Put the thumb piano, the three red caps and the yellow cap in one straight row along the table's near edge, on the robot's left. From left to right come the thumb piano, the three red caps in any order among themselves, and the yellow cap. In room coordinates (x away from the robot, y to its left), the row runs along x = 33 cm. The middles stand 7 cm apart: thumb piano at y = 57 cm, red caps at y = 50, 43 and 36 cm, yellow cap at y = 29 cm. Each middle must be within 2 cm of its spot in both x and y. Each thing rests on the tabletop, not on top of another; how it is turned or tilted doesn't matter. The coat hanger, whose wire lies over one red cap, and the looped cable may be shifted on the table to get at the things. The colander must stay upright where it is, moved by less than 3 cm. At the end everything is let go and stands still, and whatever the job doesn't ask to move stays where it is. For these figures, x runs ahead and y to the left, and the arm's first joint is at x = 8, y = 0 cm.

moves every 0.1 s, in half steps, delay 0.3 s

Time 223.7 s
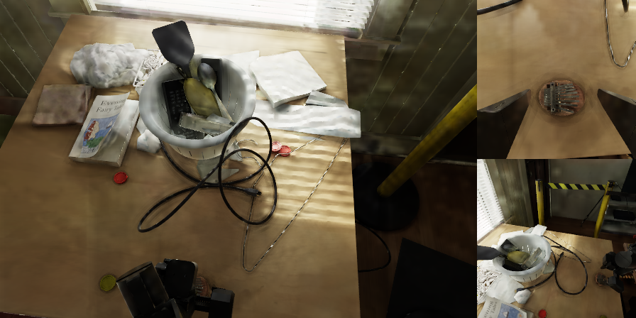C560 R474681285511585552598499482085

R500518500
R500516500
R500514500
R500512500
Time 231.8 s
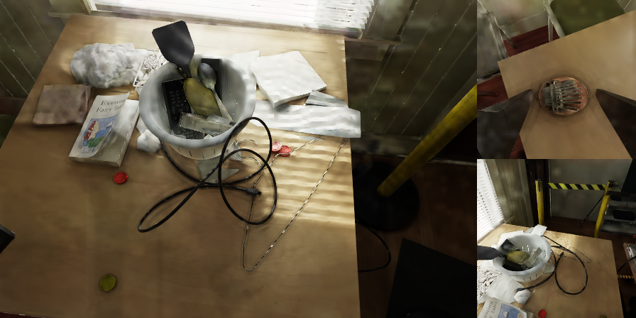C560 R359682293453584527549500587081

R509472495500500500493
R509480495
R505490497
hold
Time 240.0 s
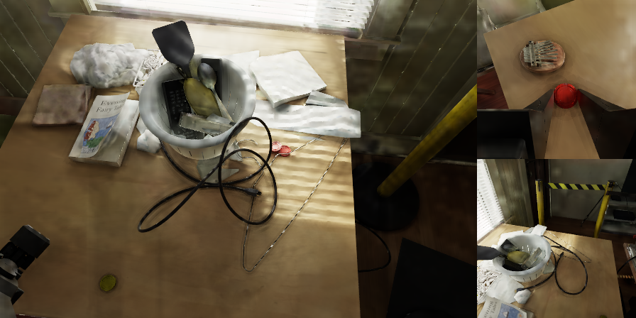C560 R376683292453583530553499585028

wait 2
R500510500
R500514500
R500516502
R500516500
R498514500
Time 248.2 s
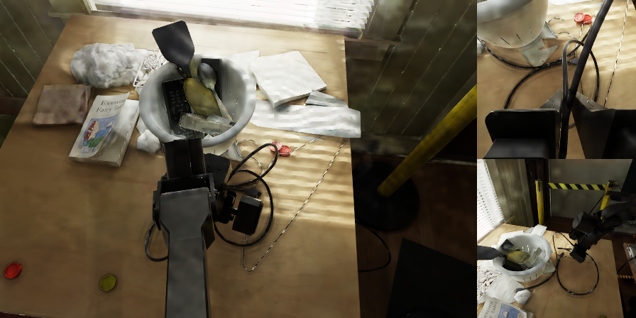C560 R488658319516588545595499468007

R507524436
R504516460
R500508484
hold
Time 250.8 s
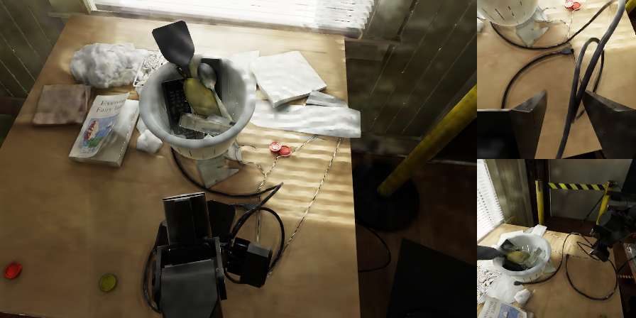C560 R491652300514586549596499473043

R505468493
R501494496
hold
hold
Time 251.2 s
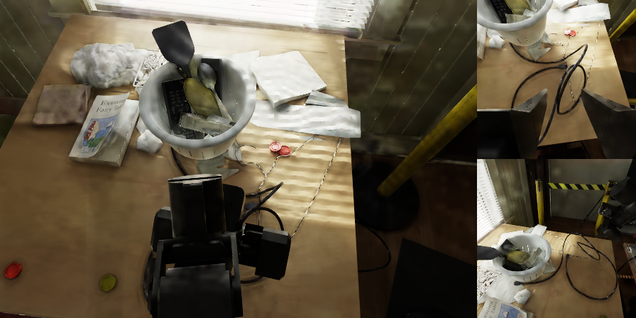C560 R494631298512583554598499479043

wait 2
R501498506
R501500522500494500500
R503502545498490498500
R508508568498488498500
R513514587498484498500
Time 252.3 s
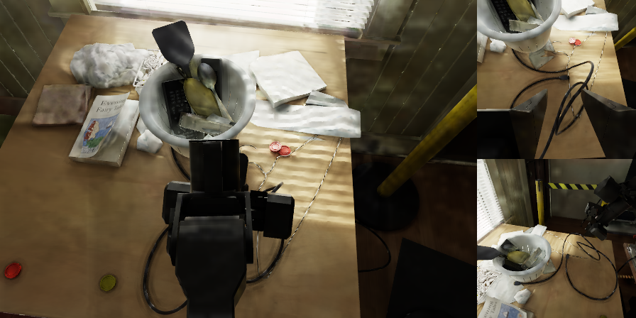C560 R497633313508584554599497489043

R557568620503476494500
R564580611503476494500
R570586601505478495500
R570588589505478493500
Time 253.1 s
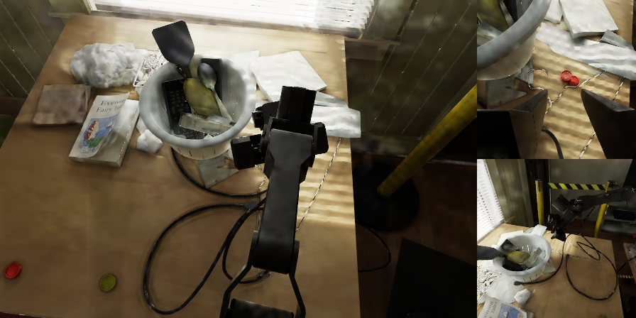C560 R519661357497582557598490520043

R524530516503494496500
R507512507
hold
hold
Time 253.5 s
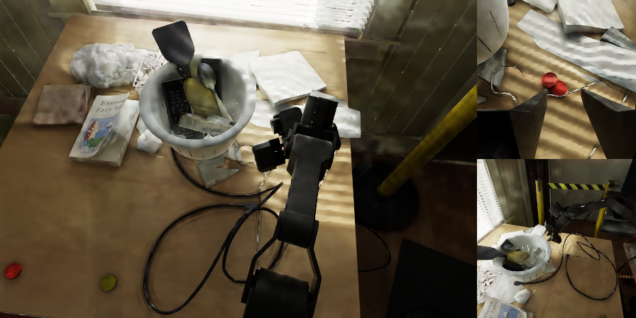C560 R528674364494580559595487527043

hold
hold
hold
hold
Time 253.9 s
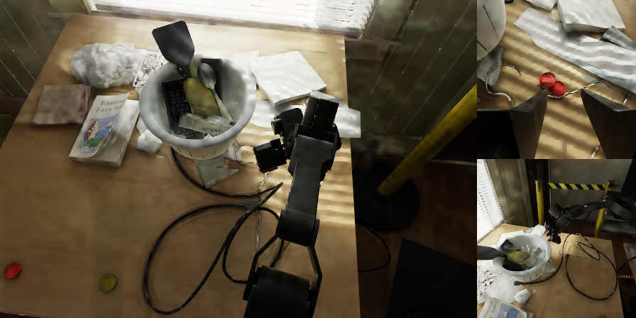C560 R528675365494580560595487528043

R486516514
R460546538
R451556545
R470532524
R495506505
R508496501
hold
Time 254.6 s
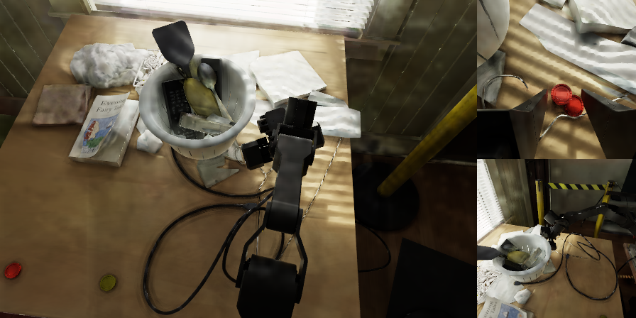C560 R521683371493580559595487529043

hold
hold
hold
R498510500
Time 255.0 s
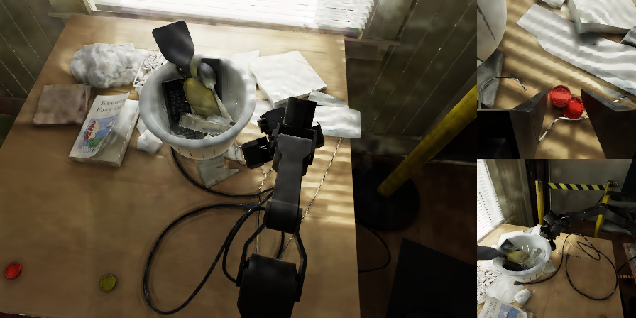C560 R522683371493580560595487528043

R496520501
R496520501
R500516500
R502510500
R502506500
R500504500500500502495
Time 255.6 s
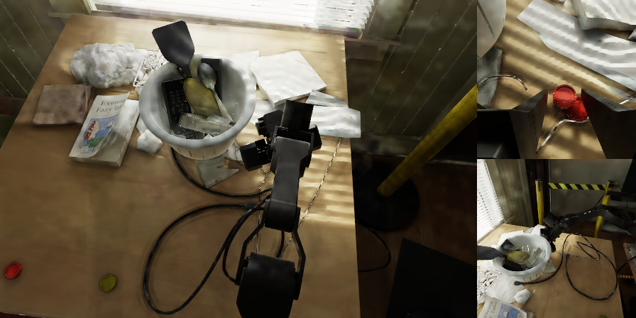C560 R521686371493580560595487529043

R500502500500500500495
R498500502500500500490
R500500500500500500490
R502498500500500500490
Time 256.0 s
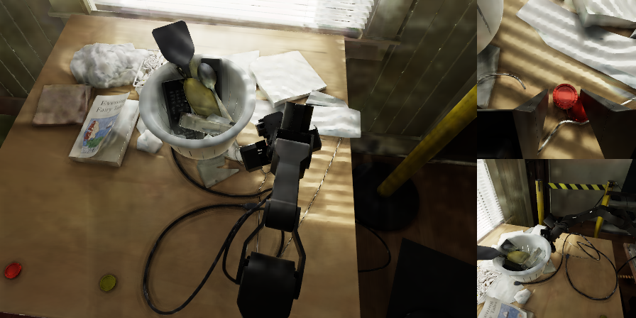C560 R521687371493580560595487529038

R500502498500500500490
R498500500500500500495
R500502500500500500490
R500500500500500500495
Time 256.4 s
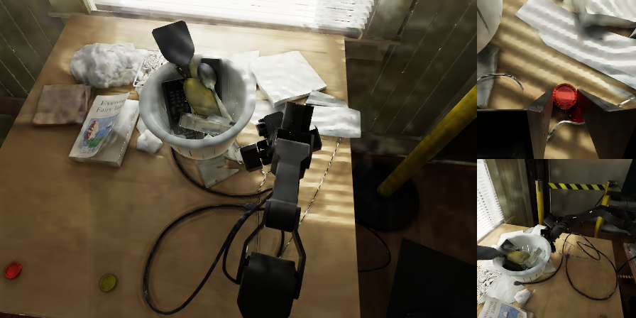C560 R521687371493580560595487528029

R500498500500500500495
R502486500500500500495
R504476501500500500505
R504478501
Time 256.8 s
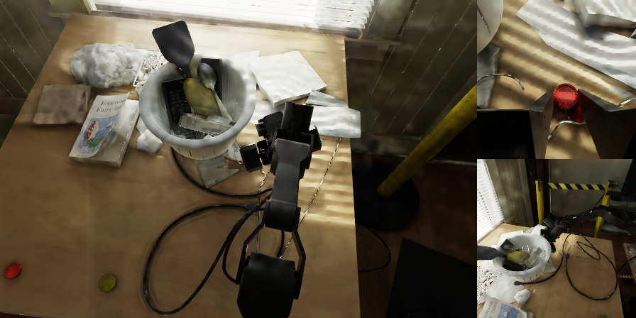C560 R521687371493580560595487528027

R509476495
R514480486
R517480482
R517478484
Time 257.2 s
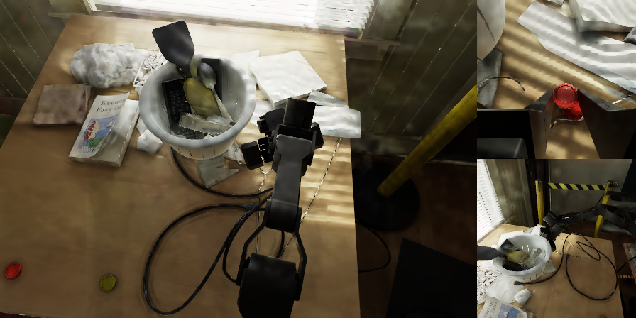C560 R521684371493580559595487528027

R515480484
R513480482
R513482482
R515480484
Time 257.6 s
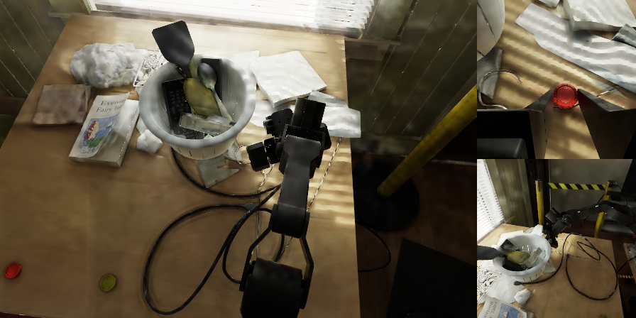C560 R525680368493580560595487528027

R510488489
R503496496
hold
hold
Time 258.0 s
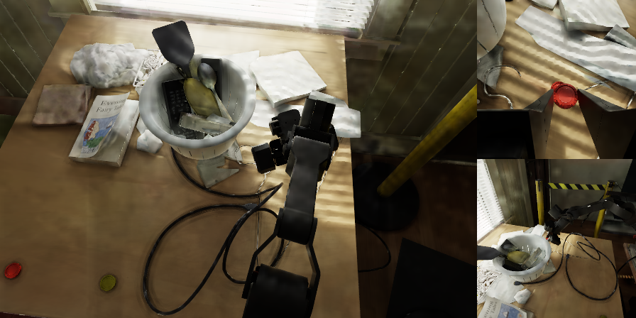C560 R528677365493580560595487528027

hold
hold
hold
hold
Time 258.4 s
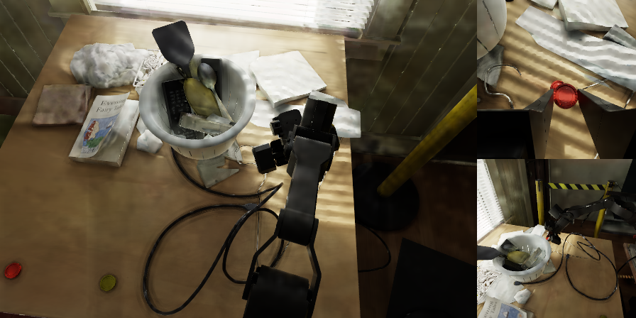C560 R528676365493580560595487528028

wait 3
R493486493498502502500
R474454474493510509500
R445416447486522514500
R426390416479530519500
R418378389477534519500
R422382371477536519500
R432398371480536515500
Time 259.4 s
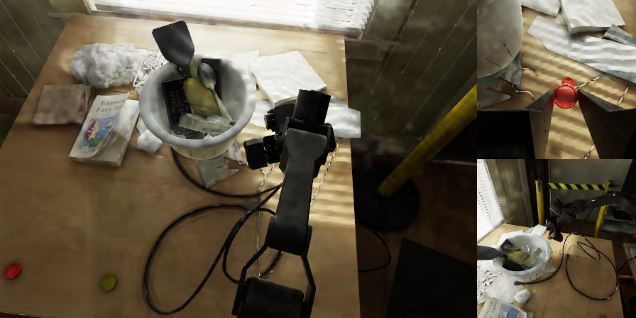C560 R521664358493583555598495519028

R448424387482528510500
R471456425489518504500
R491484468494508501500
R497498493
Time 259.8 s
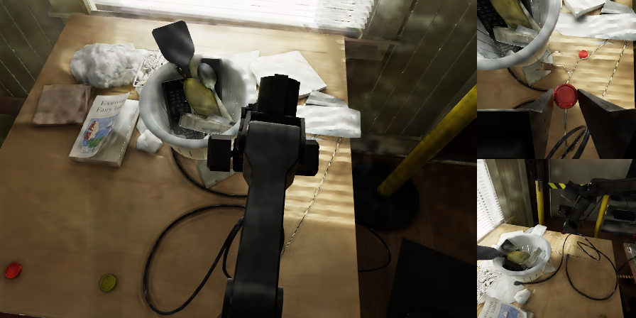C560 R506641334496590544600507495028

hold
hold
hold
R491506505502496500500
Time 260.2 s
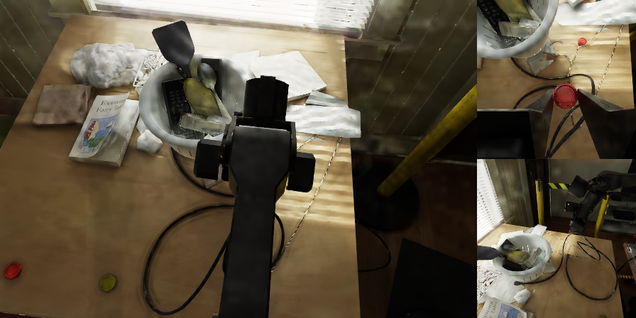C560 R504637327498592540599507489028

R462518512502490500500
R421534525504480499500
R378548530507468497500
R344564527509460497500
R314574515510454498500
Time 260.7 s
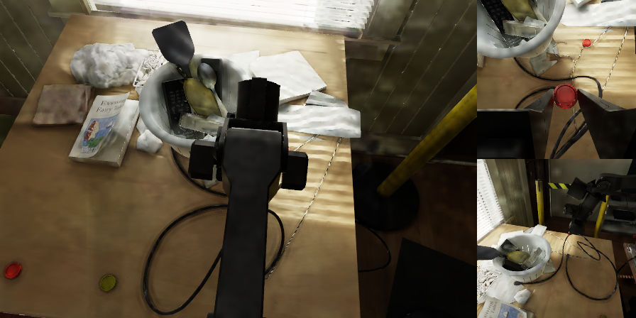C560 R499639329496591541600507494028

R289580493510450498500
R279586465512448500500
R277586434512446500500
R287584410512446502500
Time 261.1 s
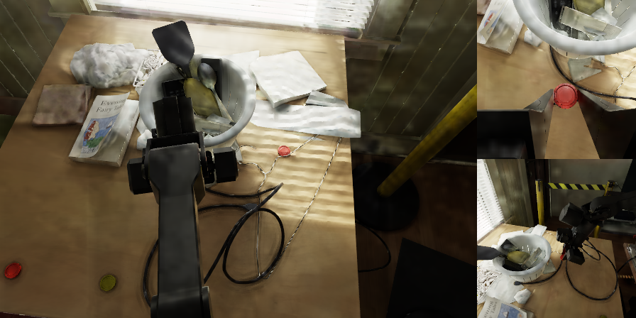C560 R466652333485589544597505523028

R306576388512448502500
R332570378512452504500
R363560376510458503500
R395548389507464505500
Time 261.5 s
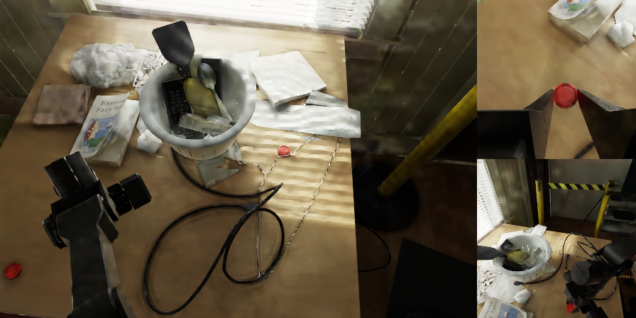C560 R422669318468585542582502558028

R430538411506474503500
R461522448504484503500
R485508480
hold
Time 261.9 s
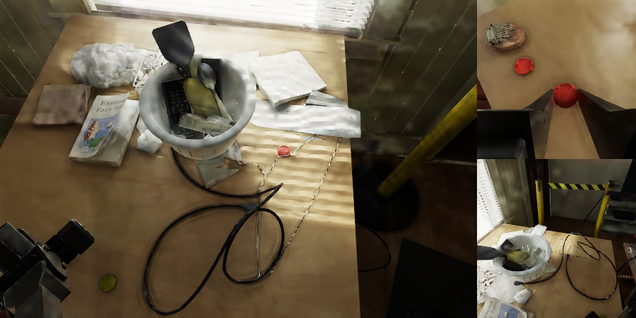C560 R397680295454581536562500578028

hold
hold
hold
R500508500
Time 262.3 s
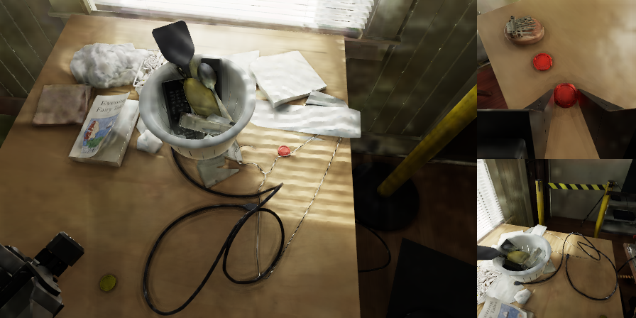C560 R393682290452580535558499581028

R500514500
R500518498
R502516500
R500514498
R500512500
R500508500
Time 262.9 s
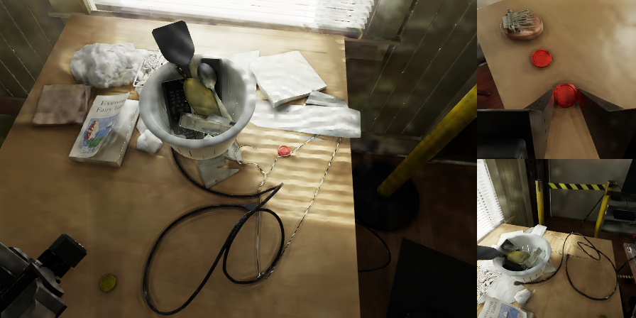C560 R394685290452580535558500581028

R500504500500500498515
R500500500500500500515
R498498500500500500509
hold
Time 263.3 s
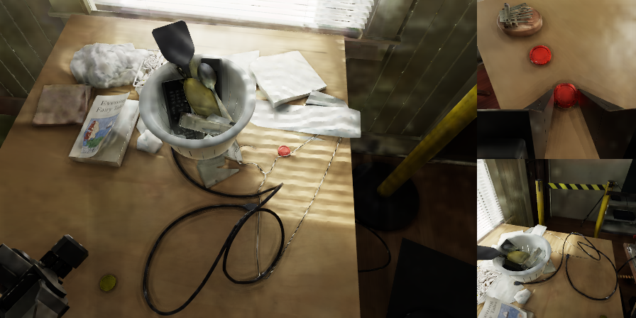C560 R394687290452580535558500581030

hold
hold
hold
R500486502
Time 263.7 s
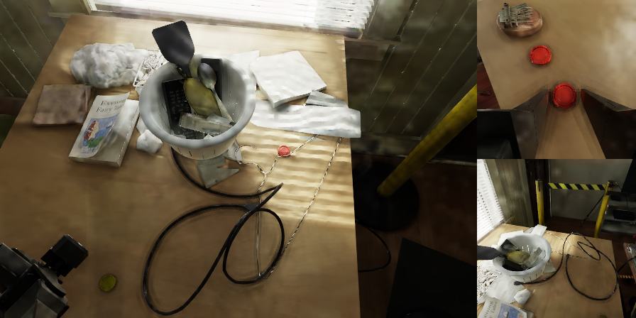C560 R394687290452581535558499581042

R500476500
R500468500
R500478500
R500490498
hold
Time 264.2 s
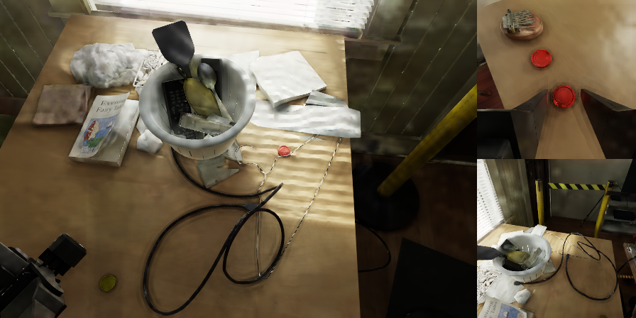C560 R393684290452581535558499581042

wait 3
R505498507500502500500
R518492527498506500500
R539484552496512499500
R561474576494518499500
R585466592494522497500
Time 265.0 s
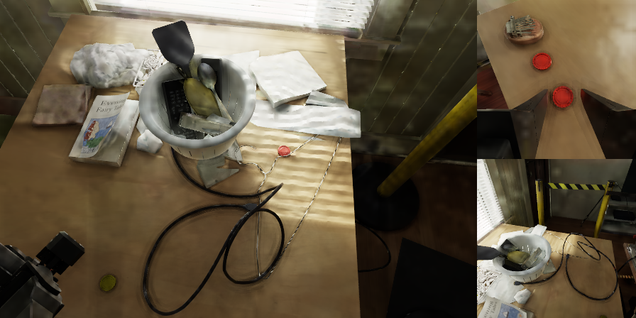C560 R394682291453581535559499581042

R610458605492528499500
R635454609492532499500
R656446606490534500500
R676442595490536502500
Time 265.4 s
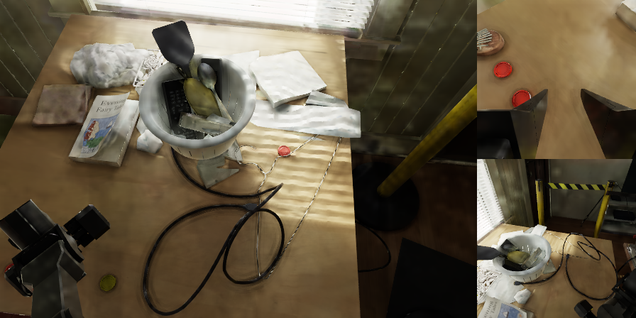C560 R408676307458583538570502572042

R690436581489538504500
R701432562489540504500
R704430541491540507500
R704430518493540507500
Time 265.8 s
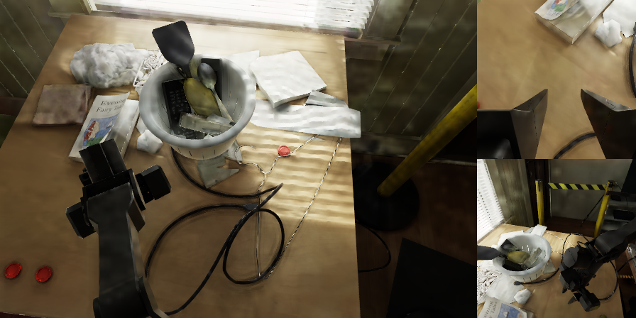C560 R440665327467585541585507552042

R694434499493538509500
R679434478493536509500
R661438465495534509500
R640446458495530507500
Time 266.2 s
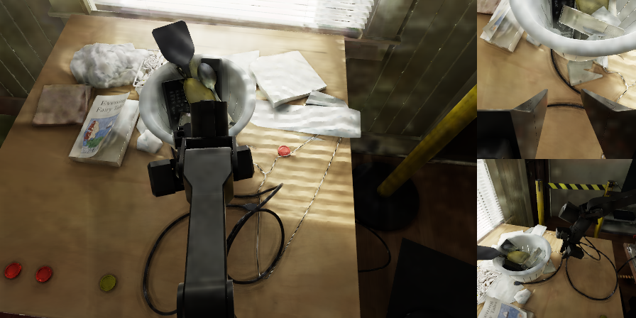C560 R481652335476587544596514525042

R616454457497526506500
R589462459499520506500
R564470467499516504500
R537482481500510502500
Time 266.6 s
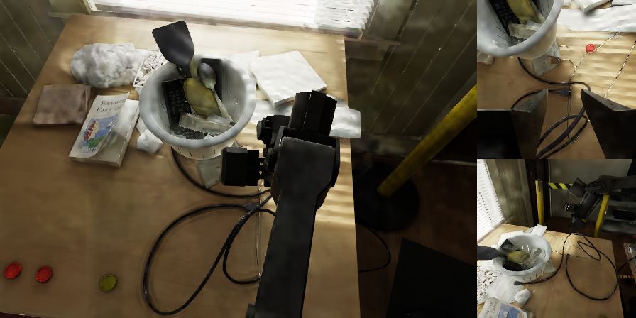C560 R512640328481587545598520502042

R513494492
R502498498
hold
hold
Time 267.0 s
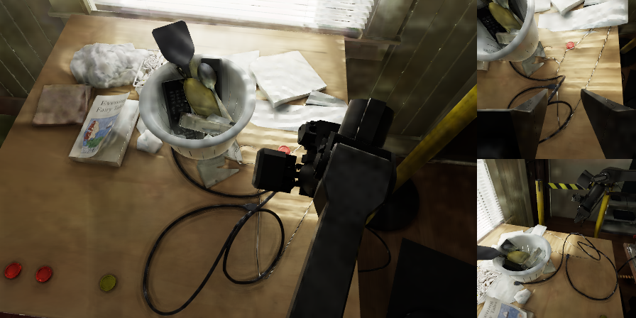C560 R524635323484587547597522492042

hold
R501504508500498500500
R507518535503494496500
R514540567505490493500
R520560596510484489500
R519582614510482487500
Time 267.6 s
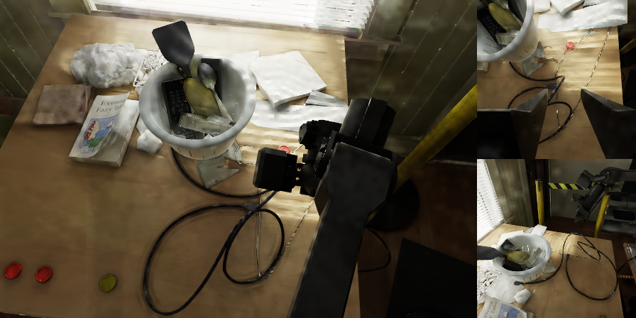C560 R524636324483587547597522493042

R514598621510480485500
R508612621510478485500
R502618611512478486500
R498616597512480486500
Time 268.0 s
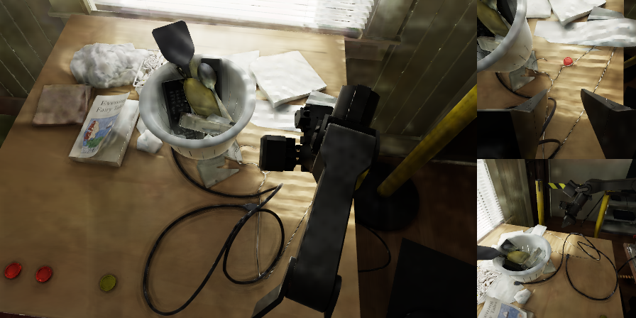C560 R527650343484585550599516505042

R495606576510484487500
R494582556508488489500
R495552532505492493500
R498520512
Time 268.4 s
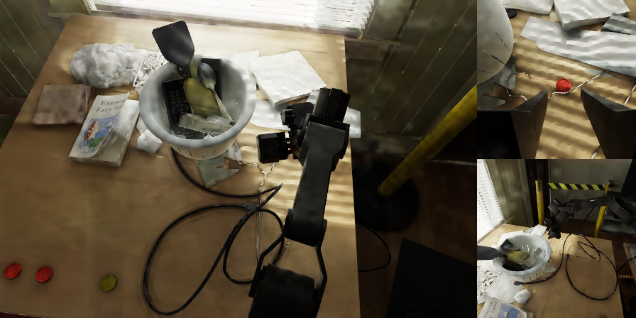C560 R527673364484583554598505520042

hold
hold
hold
hold
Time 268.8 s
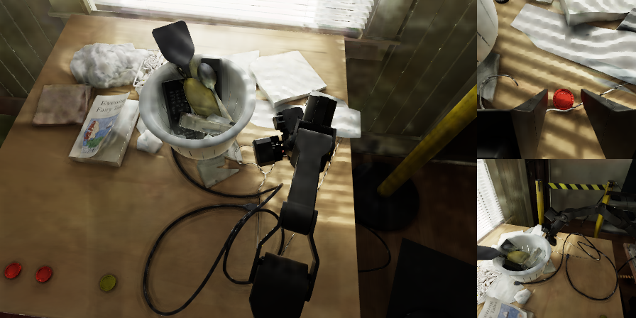C560 R526683369485582556597501525042

R500512502
R499526504
R501520504
R500518500
R500514500
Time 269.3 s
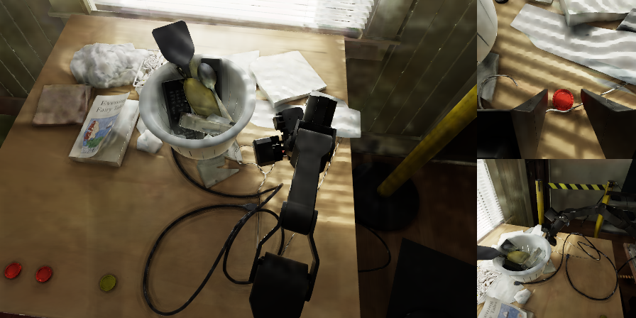C560 R526684370485582556597501525042

R500516498
R500510498
R500504498500502500495
R502500500500502500495
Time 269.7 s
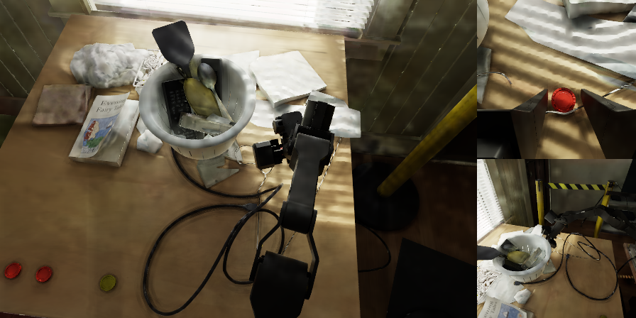C560 R526687370485582556597501525042

R500502500500500500490
R498502500500500502490
R500502500498500502495
R500502500498500500490
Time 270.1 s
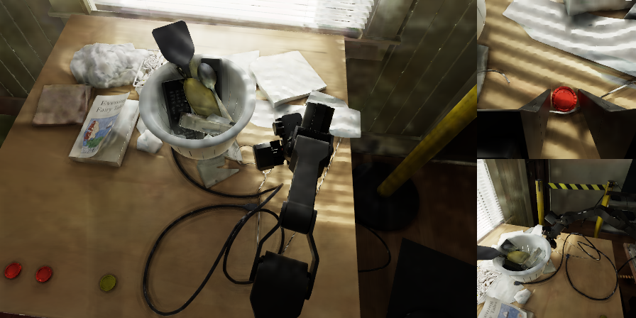C560 R527688370486581556597500525034

R500500500500500500495
R500502498500500500495
R500498502516502504490
R499494508529504506495
